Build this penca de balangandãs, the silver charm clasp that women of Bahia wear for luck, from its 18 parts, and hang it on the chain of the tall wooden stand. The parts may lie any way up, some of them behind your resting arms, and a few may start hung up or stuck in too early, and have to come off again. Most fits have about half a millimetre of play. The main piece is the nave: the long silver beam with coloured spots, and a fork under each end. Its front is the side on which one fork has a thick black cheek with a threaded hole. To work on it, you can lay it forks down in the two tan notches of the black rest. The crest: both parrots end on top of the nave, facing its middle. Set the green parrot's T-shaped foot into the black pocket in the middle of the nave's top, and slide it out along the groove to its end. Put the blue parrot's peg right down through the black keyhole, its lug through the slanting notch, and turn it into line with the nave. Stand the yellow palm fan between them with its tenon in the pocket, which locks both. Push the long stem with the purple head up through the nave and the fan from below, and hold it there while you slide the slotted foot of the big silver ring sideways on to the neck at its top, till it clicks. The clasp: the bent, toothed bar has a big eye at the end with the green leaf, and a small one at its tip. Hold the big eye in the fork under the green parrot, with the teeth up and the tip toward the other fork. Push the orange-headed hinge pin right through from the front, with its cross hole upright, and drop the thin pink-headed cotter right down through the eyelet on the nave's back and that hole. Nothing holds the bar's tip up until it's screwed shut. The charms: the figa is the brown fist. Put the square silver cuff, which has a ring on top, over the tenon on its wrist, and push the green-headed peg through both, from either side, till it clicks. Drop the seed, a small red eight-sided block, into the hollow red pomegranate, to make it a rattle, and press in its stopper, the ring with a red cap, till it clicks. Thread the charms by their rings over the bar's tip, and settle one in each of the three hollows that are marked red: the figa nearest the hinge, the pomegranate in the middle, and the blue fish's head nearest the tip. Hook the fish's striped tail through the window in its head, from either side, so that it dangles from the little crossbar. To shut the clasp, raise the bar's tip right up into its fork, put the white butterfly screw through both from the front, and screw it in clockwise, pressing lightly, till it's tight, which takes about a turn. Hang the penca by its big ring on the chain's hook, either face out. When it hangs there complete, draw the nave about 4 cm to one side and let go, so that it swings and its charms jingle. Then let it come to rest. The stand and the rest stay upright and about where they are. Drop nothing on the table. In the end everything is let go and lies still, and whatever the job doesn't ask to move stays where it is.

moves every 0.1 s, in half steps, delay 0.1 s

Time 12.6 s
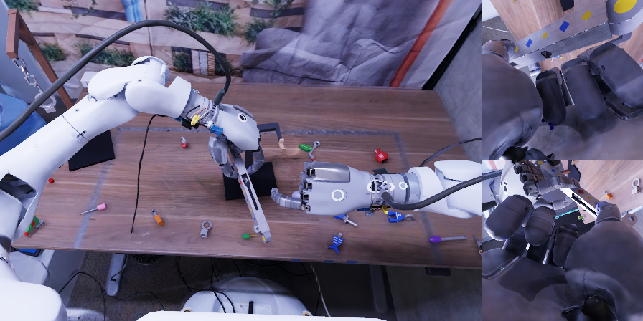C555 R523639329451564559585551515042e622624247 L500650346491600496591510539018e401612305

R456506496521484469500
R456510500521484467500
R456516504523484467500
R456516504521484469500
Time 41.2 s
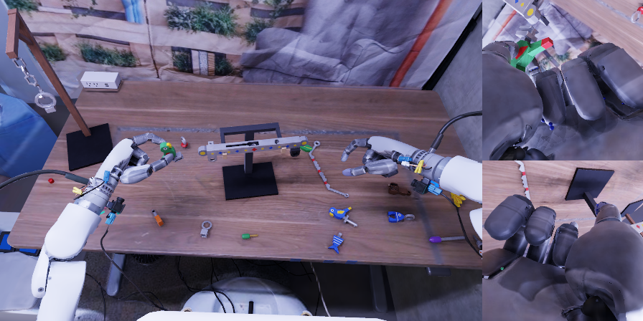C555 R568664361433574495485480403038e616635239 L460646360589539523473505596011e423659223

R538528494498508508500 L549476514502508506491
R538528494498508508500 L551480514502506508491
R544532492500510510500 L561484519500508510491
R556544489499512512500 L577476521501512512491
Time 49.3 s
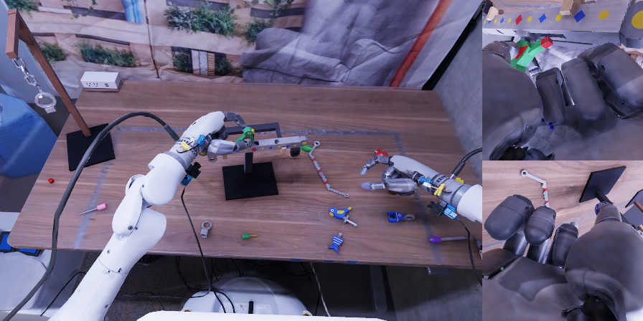C555 R582675358425566502477477405038e613640233 L504651374570571512484499599011e418660256

L464500500496500500491
L466500500
L470500499
L476500499498500500491
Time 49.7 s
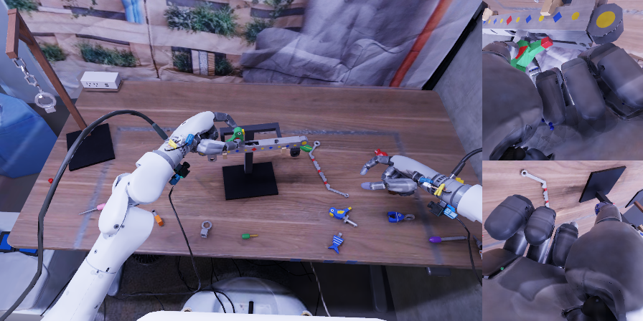C555 R582675358425566502477477405038e613640233 L498651374570571510484501599011e416659255

L478500499
L480500501
L480500501498500500491
L480500501
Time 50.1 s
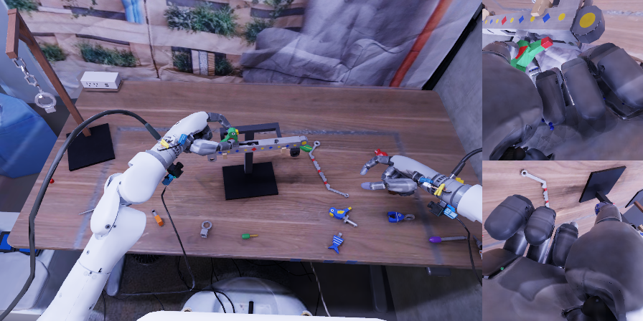C555 R582675358425566502477477405038e613640233 L495651373570571509484502599011e414658253

L486500501
L492500500
L494500500
L494500500
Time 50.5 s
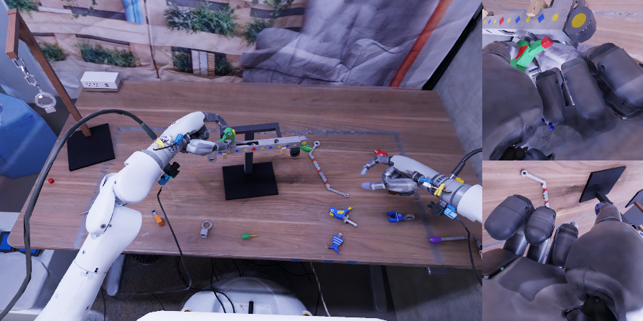C555 R582675358425566502477477405038e613640233 L493651373570571509485503599011e413658253

L494500500
L496500500
hold
hold
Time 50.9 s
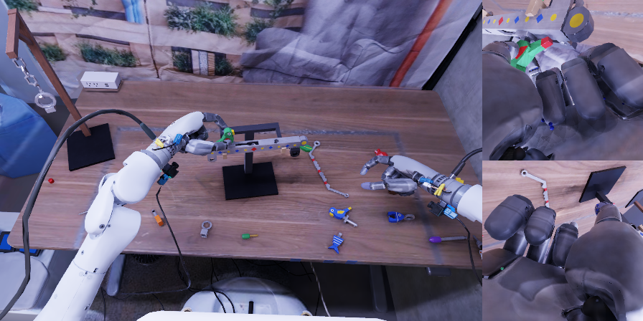C555 R582675358425566502477477405038e613640233 L493651373570571509485503599011e413658253

hold
L498500502498500500514
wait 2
L504496500502500500493
L504496500502500500492
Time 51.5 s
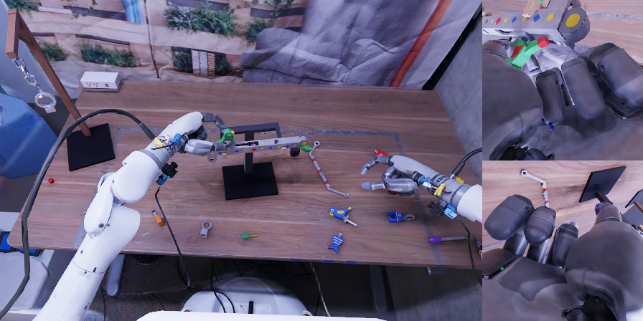C555 R582675358425566502477477405038e613640233 L492651374570571509484504599019e413658253

L504498498
hold
hold
hold
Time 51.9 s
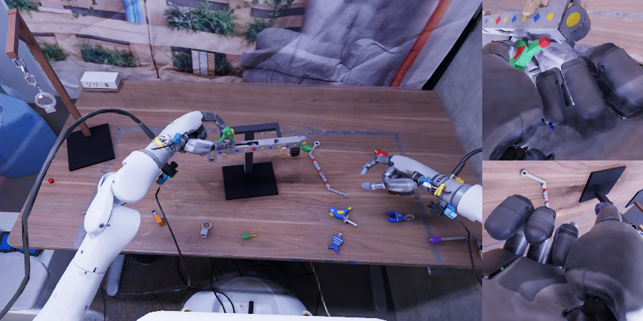C555 R582675358425566502477477405038e613640233 L492651374570571509484503599014e413658253

L498500498500502500509
L496502496500500500509
L490504498500500500513
L490506498498500500509
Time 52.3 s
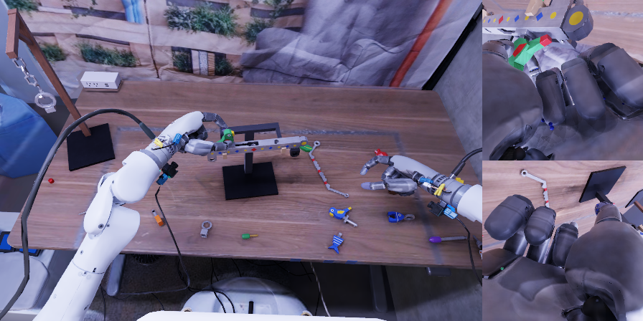C555 R582675358425566502477477405038e613640233 L492650373570571509485503599022e413658253

L480492499498498500505
L472480499
L468458491
L465444484
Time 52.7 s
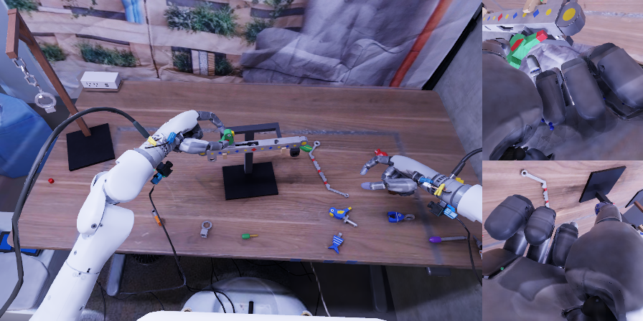C555 R582675358425566502477477405038e613640233 L489648372570571508485504599028e412657252

L506434464496498500500
L546434450490496500500
L572440445492500500500
L568448453
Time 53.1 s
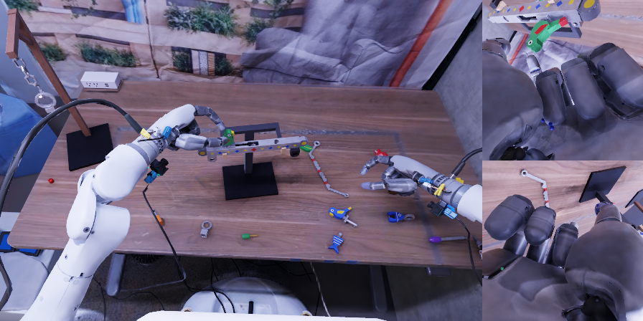C555 R582675358425566502477477405038e613640233 L491637365570571506482509598028e410656255

L562458459498500498500
L543472472
L551480474500504500505
L559488473500502502505
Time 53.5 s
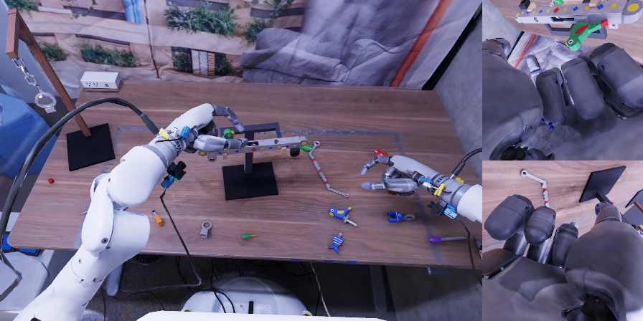C555 R582675358425566502477477405038e613640233 L502630358571571505481511598029e412655264

L572486465
L551490476
L551504484506504502500
L558518491510502504500
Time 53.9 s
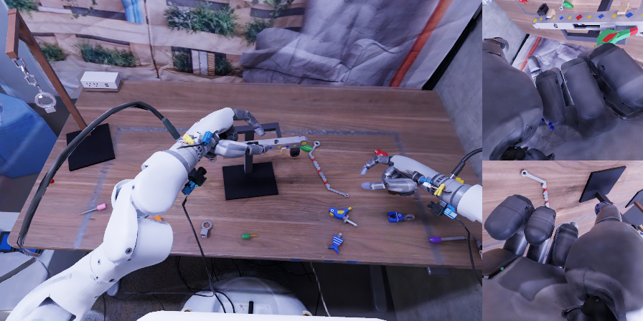C555 R582675358425566502477477405038e613640233 L512628354570571506482510598032e415654273

L575534483506506504500e548526494
L549524486502506502500e541524486
L548534490502506502505
L546546502508504504505
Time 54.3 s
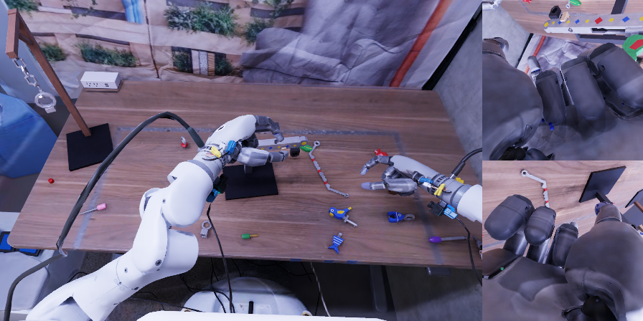C555 R582675358425566502477477405038e613640233 L522632352569572508484504599033e421657272

L558560499508506504500
L538546496
L534548498504504504500
L540554504508504506500
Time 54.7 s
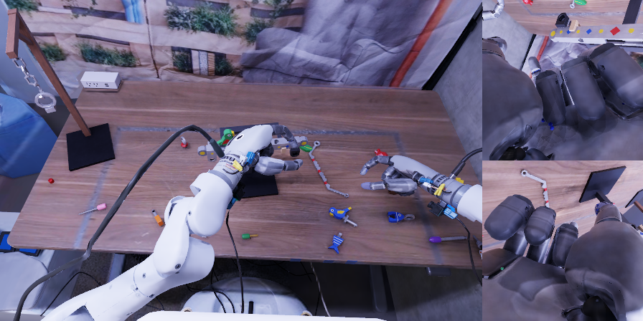C555 R582675358425566502477477405038e613640233 L531640353568573511486498599035e424660267

L548570504506506506500
L532550501504504504500
L528550503504504506500
L534558504504506506500
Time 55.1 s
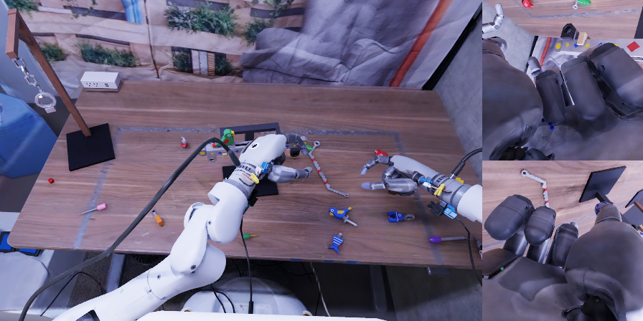C555 R582675358425566502477477405038e613640233 L538649354566574513490492599035e426661265

L540570506504508506500
L526548505504506504500
L524548505502506506505
L530556507502506506505
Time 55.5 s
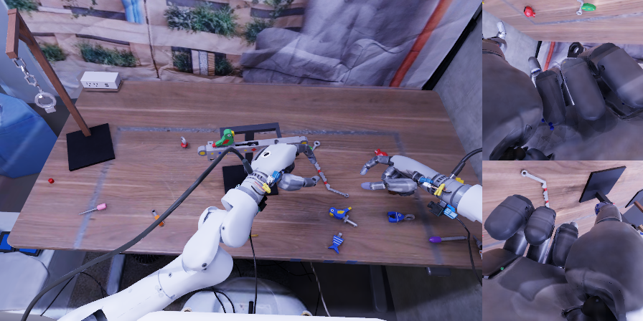C555 R582675358425566502477477405038e613640233 L545659354564576513494488599036e428662265

L536570506502508508500
L524548503500506506500
L522548505500506506500
L526556505500508506500
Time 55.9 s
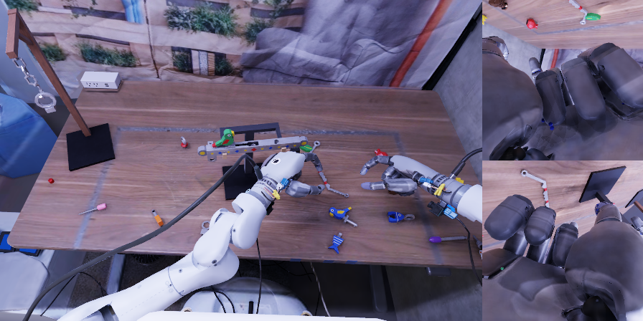C555 R582675358425566502477477405038e613640233 L550670355562578511500486599039e430662267

L530572505498510508500
L520546505498506506500
L518546505498508506500
L524556503496510506500
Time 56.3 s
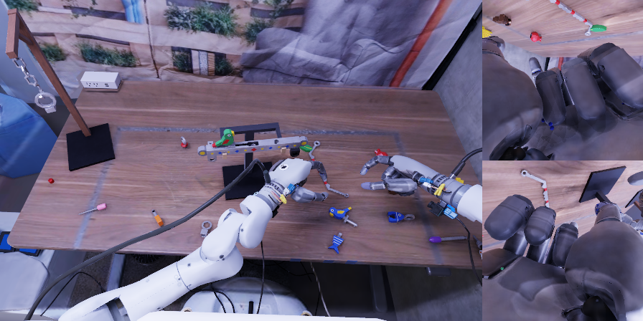C555 R582675358425566502477477405038e613640233 L555680356559581507506487599039e432661270

L526574503494510508500
L518546503496506506500
L518546503496508506500
L524556503494512506500
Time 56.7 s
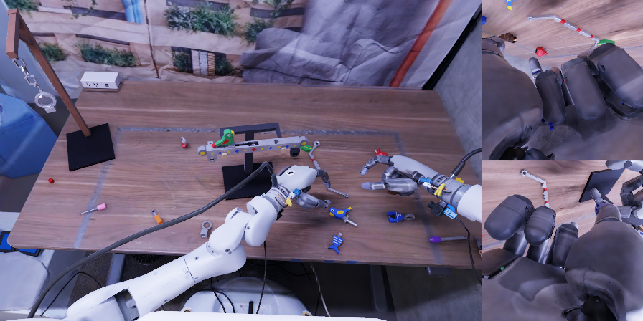C555 R582675358425566502477477405038e613640233 L560691356556583501512490599039e435661273

L524568503492512508500
L516546503496508506500
L516536501
L516534501498504502500
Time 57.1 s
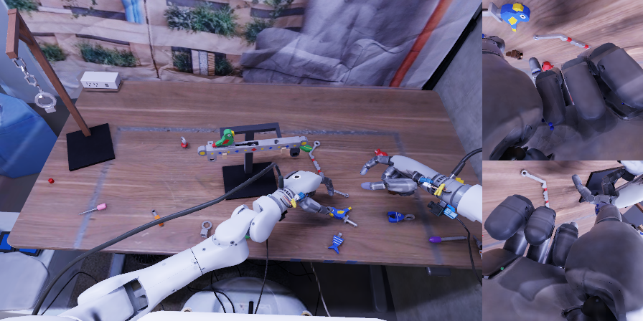C555 R582675358425566502477477405038e613640233 L564701356552585495519494598039e439660277

L516536497496504502500
L512526501
L510520502498502502500
L508518500
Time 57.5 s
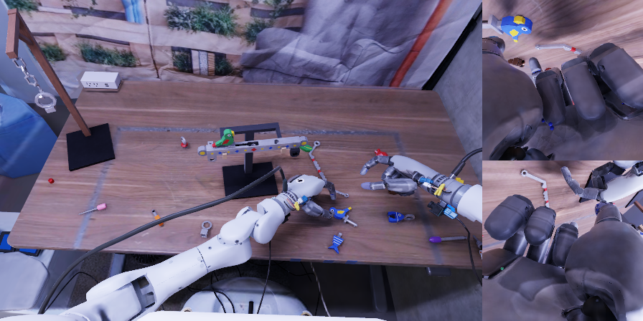C555 R582675358425566502477477405038e613640233 L567707355551586492522496598039e442659279

L506514502
L506514500498502500500
L506516500
L506514502
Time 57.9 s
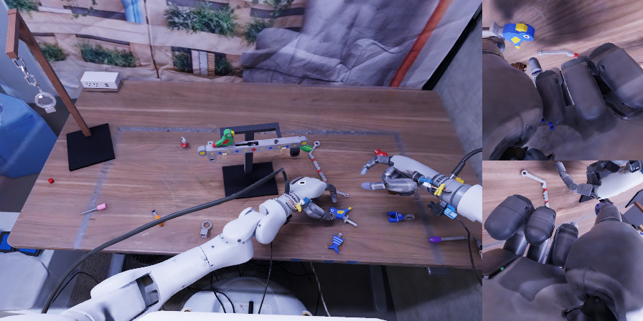C555 R582675358425566502477477405038e613640233 L568710355550586491523497597039e444659280

L504510502
L502504500
hold
hold
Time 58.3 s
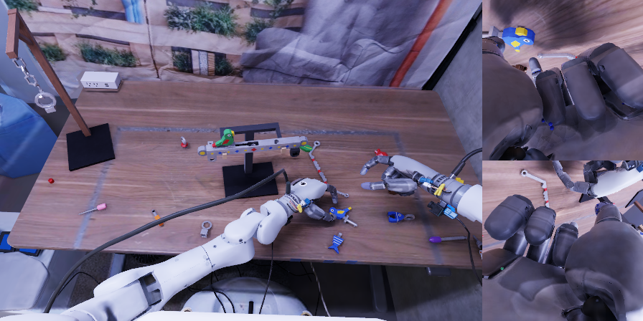C555 R582675358425566502477477405039e613640233 L569712355550586491523497597039e445659280

hold
L508514500496502502500
L514526499494502500500
L516526499494502500500
L512522499
L510516500
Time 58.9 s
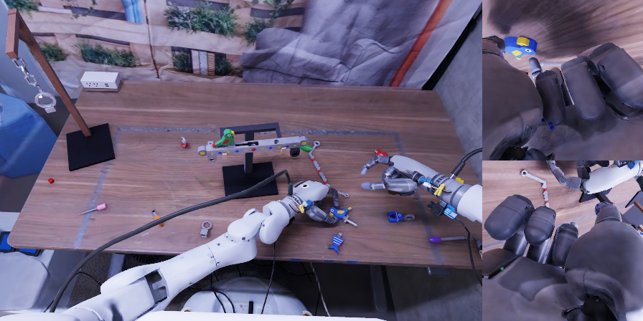C555 R582675358425566502477477405039e613640233 L571716354550586487524500597039e448658281

L510514498
L508514498
L508514498
L504508500
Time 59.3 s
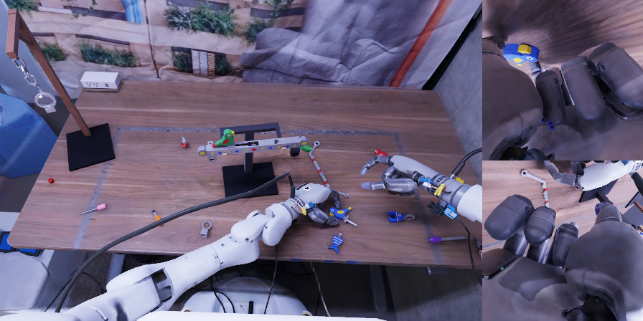C555 R582675358425566502477477405039e613640233 L573718354550586487524500597039e451658282

L504506498498500500490
L504504498498500500490
L502504498498500502490
L500504500498500502495
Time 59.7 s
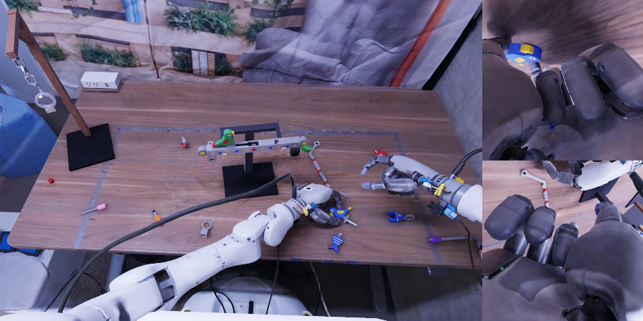C555 R582675358425566502477477405039e613640233 L574719354550585486525501597030e452658282

L500504502500500502493
L500504502500500500495
L498504502500500500478
L498504502500500502479
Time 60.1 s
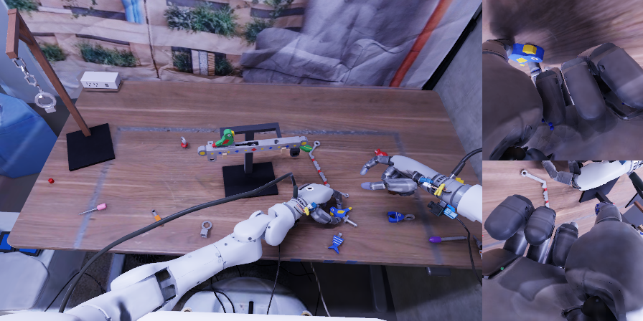C555 R582675358425566502477477405039e613640233 L575718354550585486525501597023e453657282

L498504500500500502479
L498504500
L498504500
L498504500
L498504500
L498504500
L498504500
L498504500
L498504500
L498504500
L498504500
L498504500
L498504500
L498504500
L498504500
L498504500
R484488501491500514500 L498488500
R470474499481498527500 L498470500
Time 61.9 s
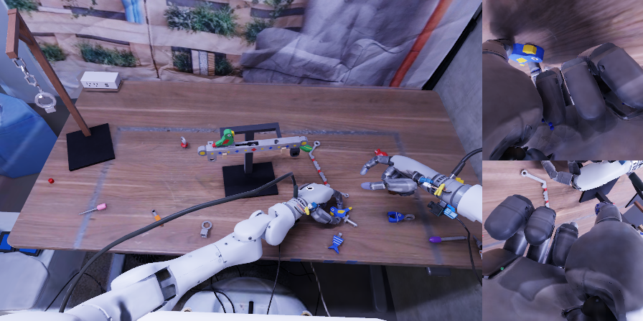C555 R581675358424565501478475406039e613640234 L575718354550586486525501597023e452657282

R466470504479498529500 L502442494
R470470507481500527500 L510422490502502498490
R476478505485500519500 L510432490
R478480507487498517500 L517444473508508500490
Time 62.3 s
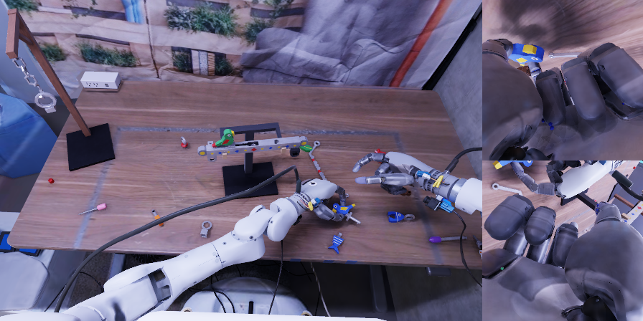C555 R575669358413548493484459410039e613640238 L575709352548586486526501597023e449658282

R476480509487498519500 L522454455512514501490
R477478513487500521500 L533452440514518501490
R484486509493500514500 L522466461508512502490
R482486511491498514500 L520466459510512502490
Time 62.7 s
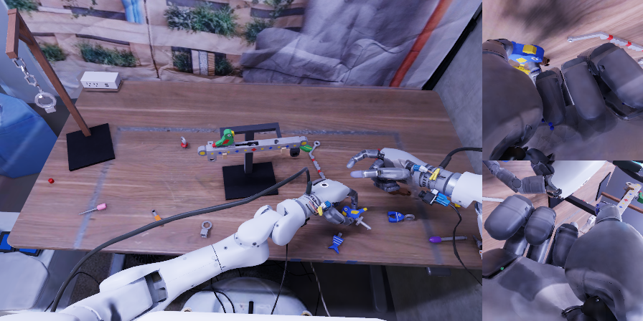C555 R571666359408536488491449414039e613641242 L579701345546588488534495594023e447658282

R479482513487498517500 L520460451514514505490
R475478517487500519500 L529454437516518505490
R483484513491500512500 L522464457512512501490
R481484515489498517500 L516466457514512505490
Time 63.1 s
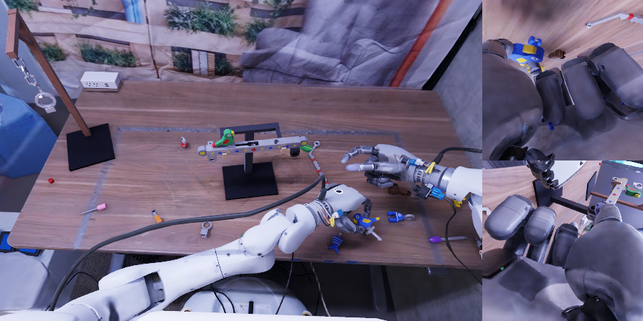C555 R567663361404525485497442419039e612641247 L583695335542591492542488590023e446658282

R475476521485498523500 L516462449519516511490
R475478523487500521500 L522454445518516509490
R471474529485500523500 L518452451523516511490
R466470536479498529500 L514452451527518517490
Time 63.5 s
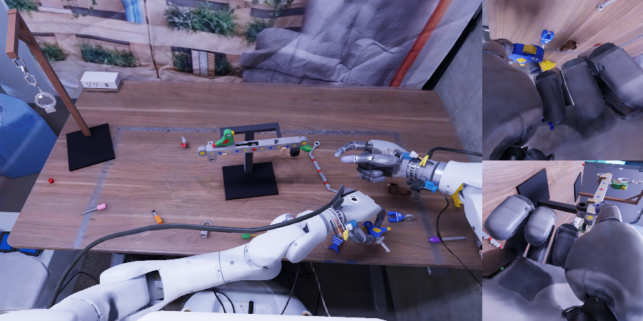C555 R563659365402510483506434425039e610642253 L585690327534594500551482584023e446656285

R460464544477498533500 L510446461529516519490
R460462550477498533500e485492565 L505446474531514521490
R460464554477498533500e481488569 L496450492531510523490
R463468558477498529500 L488452503531506523490
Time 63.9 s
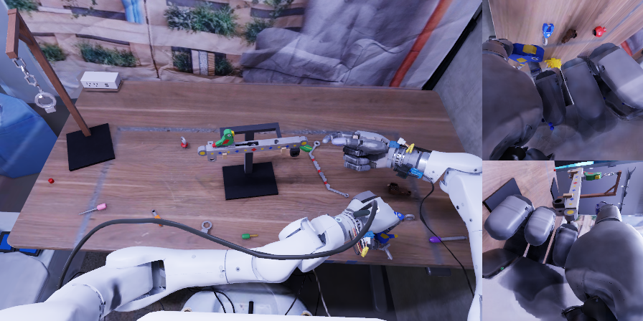C555 R556652373403484483523426437039e606642264 L585682321519597517562475575023e448652291

R461468560479498531500 L481452519529502523490
R463464564479498531500 L477454525527500523490
R474476545487498521500 L485464521519500515490
R474474545487498519500 L481464525519498515490
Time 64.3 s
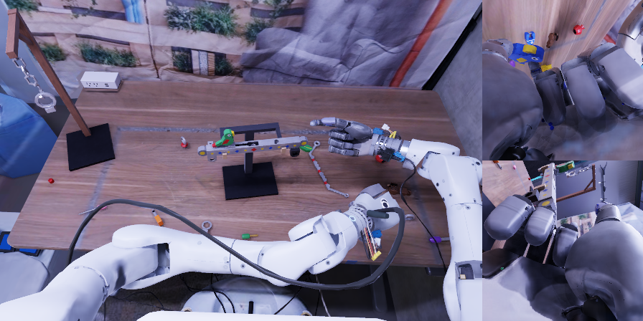C555 R549647384408463486539424448039e600640278 L580675326503594534566473570023e451646299

R472472553483500523500 L470462537521494519490
R474474545487500521500 L477464531519496515490
R487482523494500510500 L475464533517494513490
R496494508e504488510 L468464537517492515490
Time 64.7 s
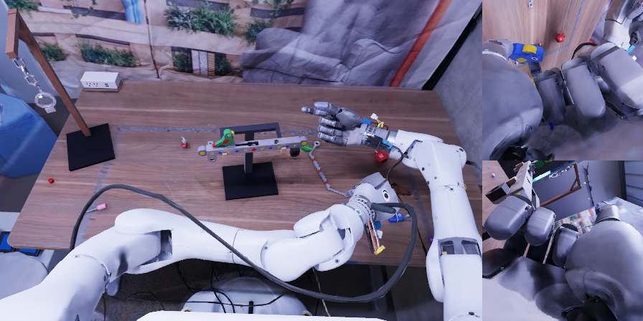C555 R545643392414451490548425455039e595637286 L574670333489589545566472570023e453640305

Re508490504 L466460544517492515490
R500504500 L464460544517490515490
L460458548515488515490
L462458548515490513490
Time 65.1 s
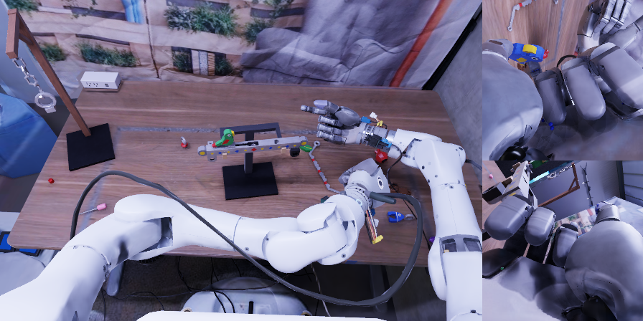C555 R544643393414450490549425456039e596636287 L566665341475581553564473572023e453635309

L477466533510494508490
L473468533510492508490
L462466542511488512490
L456460550513486511490
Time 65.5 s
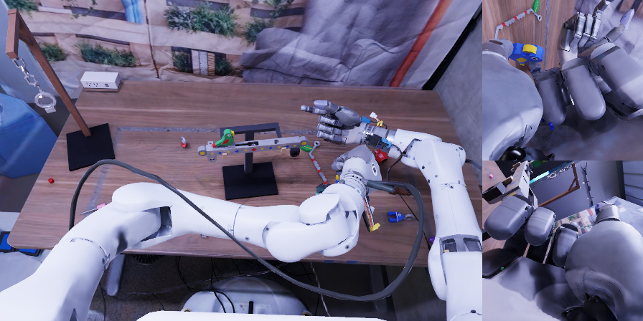C555 R544643393414450490549425455039e596636287 L559659349465575556561473574023e454632311

L470468537510490508490
L467478530504488506490e527616399
Re508490502 L459484528500486506490
Re510490502 L452482536500482506490
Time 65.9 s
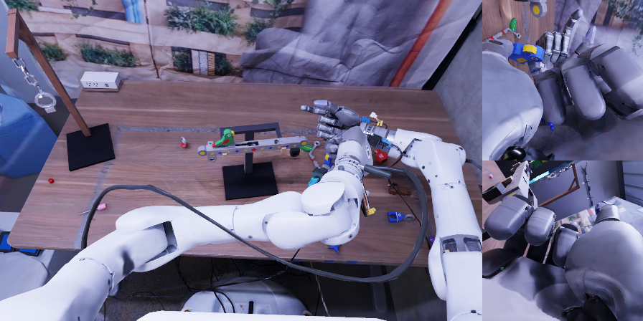C555 R544642393414449490549425455039e596636287 L552652358455566560558470576023e456641303

R500506500 L467484526502488504490e534538444
L469484523500488504490
L459476534502486506490
L450468542506484508490
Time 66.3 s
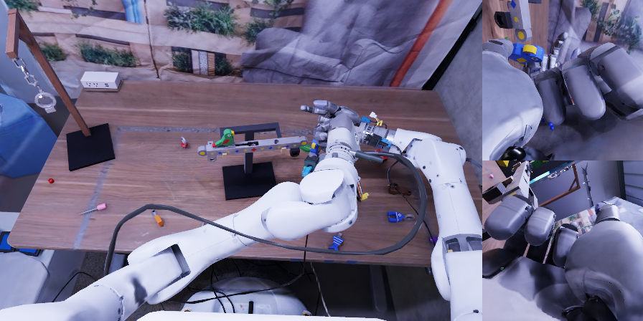C555 R544643393414450490549425456039e597635287 L544648364446562557552471580023e462649292

L465480530504488504490e527510473
L465480526502488504490e527506477
L461478526502486506490
L457474528504486506490
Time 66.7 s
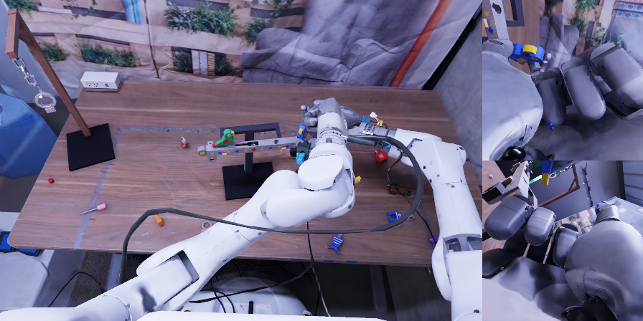C555 R544643393414450490549425456039e597635287 L535643371438556554545470584023e467651288

L467478524504488504490
L477484517502492502490e521502483
L481496513500494502490e519506479
L482504509500494502490
